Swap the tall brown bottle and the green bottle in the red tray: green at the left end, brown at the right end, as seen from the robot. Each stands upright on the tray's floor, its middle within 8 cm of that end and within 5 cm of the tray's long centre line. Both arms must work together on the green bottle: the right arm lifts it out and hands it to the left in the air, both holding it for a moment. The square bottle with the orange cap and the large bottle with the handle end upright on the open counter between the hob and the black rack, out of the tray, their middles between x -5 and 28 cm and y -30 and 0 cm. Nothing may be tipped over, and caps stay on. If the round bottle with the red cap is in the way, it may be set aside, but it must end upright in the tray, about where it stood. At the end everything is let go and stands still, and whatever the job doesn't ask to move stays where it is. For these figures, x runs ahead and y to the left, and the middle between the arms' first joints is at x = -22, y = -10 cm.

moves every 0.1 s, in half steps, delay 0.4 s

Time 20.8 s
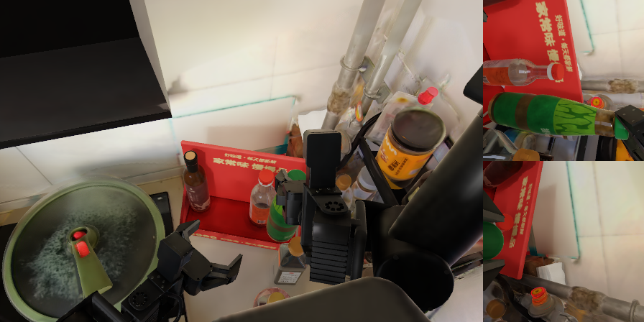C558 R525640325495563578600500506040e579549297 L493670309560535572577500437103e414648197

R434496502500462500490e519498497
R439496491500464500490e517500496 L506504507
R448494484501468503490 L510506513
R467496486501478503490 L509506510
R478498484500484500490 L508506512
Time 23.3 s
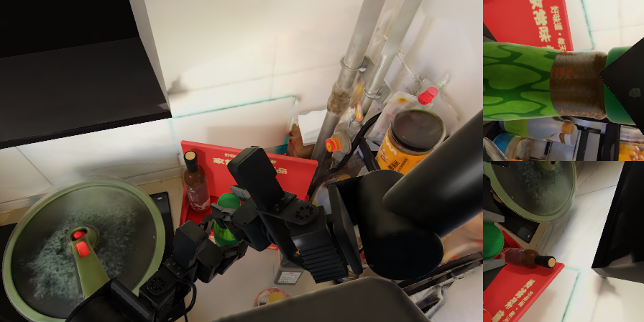C558 R493639313445563555571499571040e583545294 L498673315560534573577500437064e419653203

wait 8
R500500500499498502525
R500500500499498502525
R504504502501500498520
R506510501499502497506 L513472501506502496490
R504508500 L513476501506502496490
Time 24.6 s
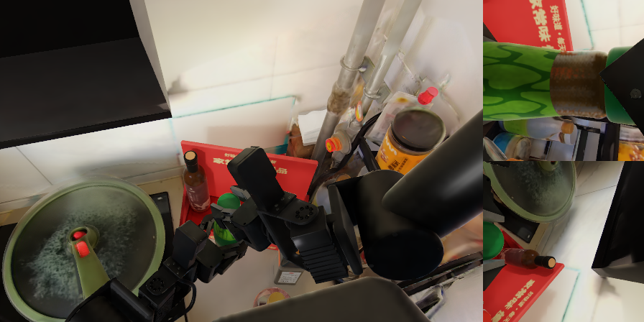C558 R493639312445563555570500571041e583545294 L498673315560534573577500437064e419653202

R502506501 L507484503
L504492502
R503492499 L502506501
R503480499 L502518501
R499470502 L493526491500498500490
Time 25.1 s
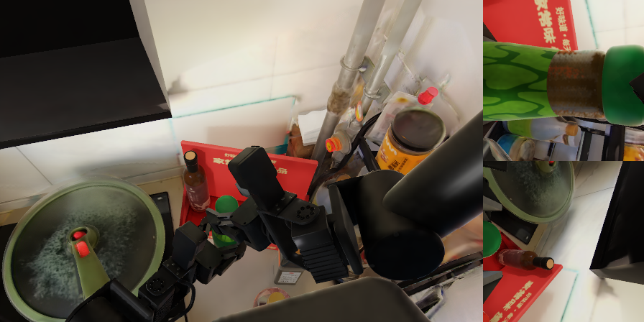C558 R493639312444562555570500571063e583545294 L497674315559535573578500437064e419653202

R497468507502502501500 L485528478497496501490
R492484518503508503500 L470518459497494501490
R487500531505512504500 L456508444499492502490
R491510522504508502500 L467504455500494500490
R486518533503512503500 L471510455497494501490
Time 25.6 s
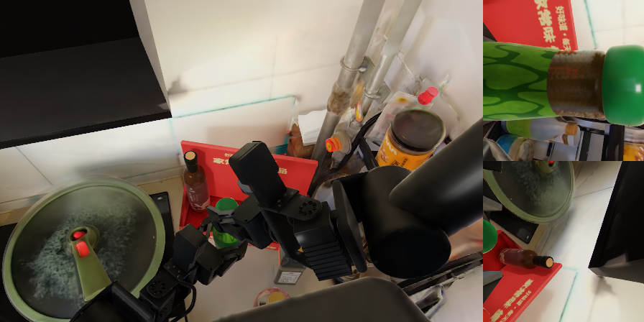C558 R494636312445563555571500571063e585544292 L497676314559534573578500437064e419652200

R480528552505518504500 L466506453498494499490
R478536556505520504500 L463504449498494499490
R475538553503522503500e455560539 L470508459
R473540554502526501500e457568538 L479508467497496501490
R468540549501524503500 L482504475e494480473
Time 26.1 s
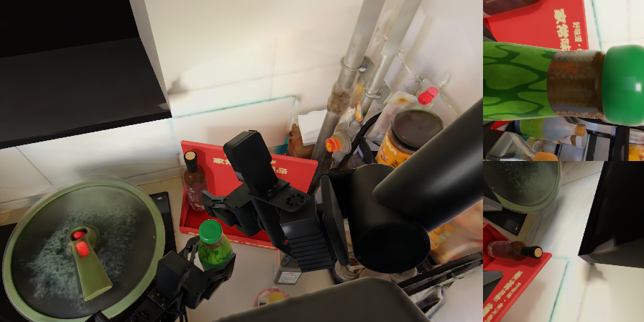C558 R491636320449559563577500563063e580547295 L489677304555534577581500442064e414646190

R462544543496526500500 L492504483
R463544536493526497500 L497502492
R461530525492520499500e469558517
R469526517492518499495e484558517
R474526515489518500495
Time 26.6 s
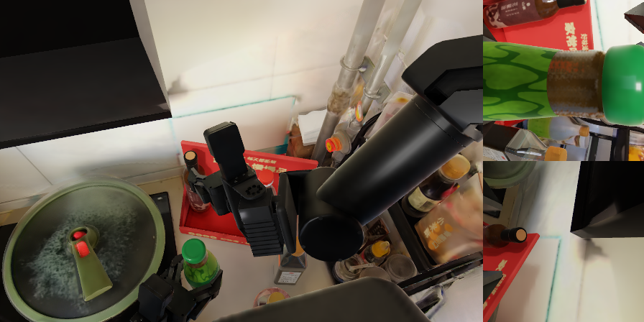C558 R485645335463557574589499545063e568560303 L483678296552534578583500445064e410639182

R476524509490514498500
R480516507494510499500
R482512506496508500500e496542509
R490508502498506499500e509542510
R495510502496506500500
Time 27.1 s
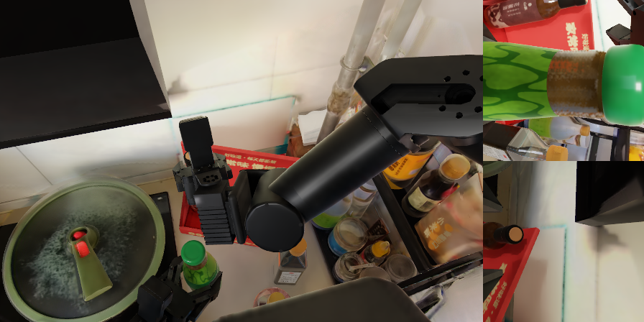C558 R478653341478563575596500528060e560572306 L483678296552534578583499445064e410639181

R494508504496506500500
R491506505496506500500
R490506502e498524504
R492506503498504499500e500528504
R494508504496506500500
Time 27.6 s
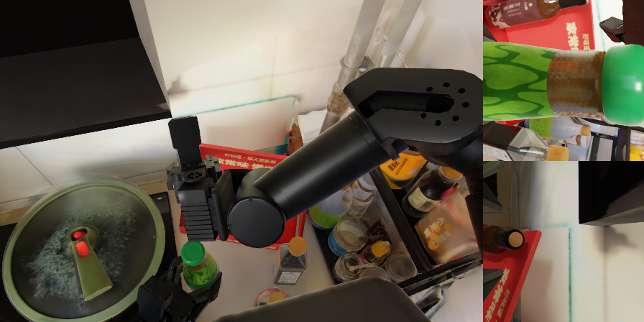C558 R475656342483566574597500523059e558579307 L483678295552535578583500445064e410639181

R495504502
hold
hold
hold
hold
